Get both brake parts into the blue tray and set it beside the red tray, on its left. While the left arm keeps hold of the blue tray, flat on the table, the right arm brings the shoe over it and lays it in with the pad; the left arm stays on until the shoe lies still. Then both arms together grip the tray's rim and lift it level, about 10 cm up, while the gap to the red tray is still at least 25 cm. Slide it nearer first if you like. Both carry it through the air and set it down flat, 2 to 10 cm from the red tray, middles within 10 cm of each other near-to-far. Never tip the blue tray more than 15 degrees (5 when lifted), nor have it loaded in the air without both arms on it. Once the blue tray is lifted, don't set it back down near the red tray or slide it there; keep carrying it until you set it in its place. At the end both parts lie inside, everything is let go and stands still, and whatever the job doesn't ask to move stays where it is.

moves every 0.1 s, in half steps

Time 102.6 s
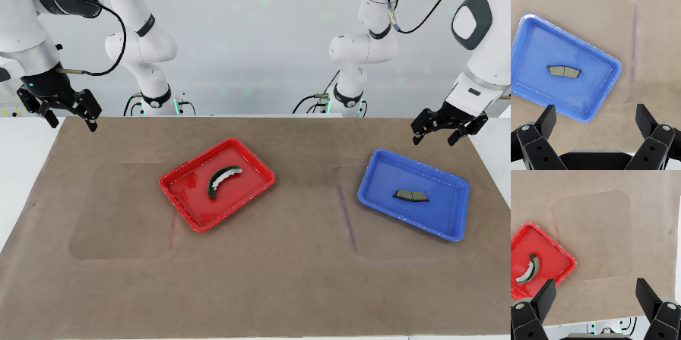C555 R399633370499600497401500511088e397588489 L611646375497600502400497498088e604588493

R528522511496506502500 L524518498500504500500
R554546519492512504500 L548538499500510500500
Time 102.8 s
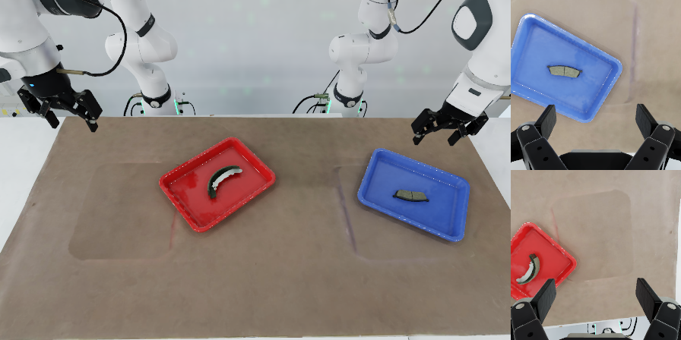C555 R400634369499600496401500512088e397588489 L612647375497600502400497499088e604588493

R591576536486518506500 L582564496498518500494
R615598556482522508500 L606582494498522498494
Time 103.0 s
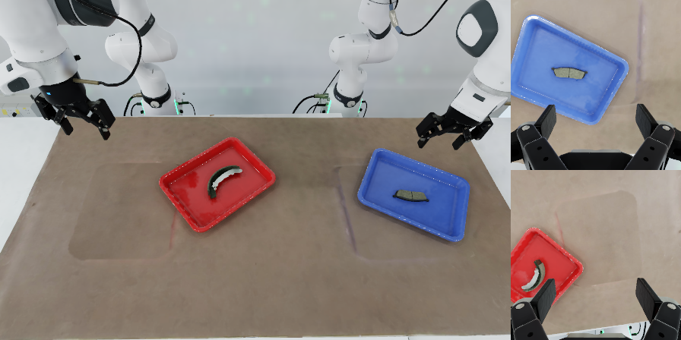C555 R405638368499600494401500516088e398588490 L615649375497600503400497502088e604588492

R622606575480524512495 L618592496498524498491
R622608587478526512495 L620594496498524498500
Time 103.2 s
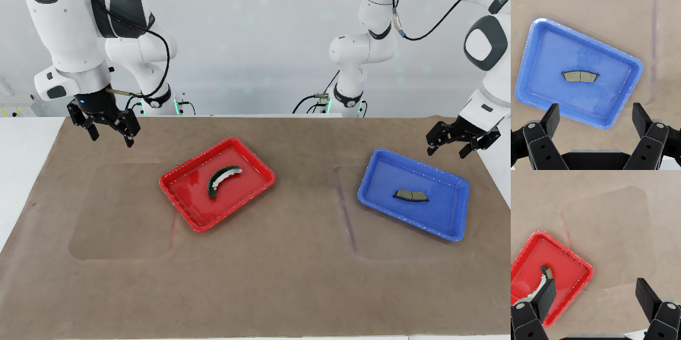C555 R416646370497600491402499522087e399587494 L624656374497600503400497507082e606589491

R616606588478528512493 L618594496498526498493
R610606584476528511500 L616592496496526498500
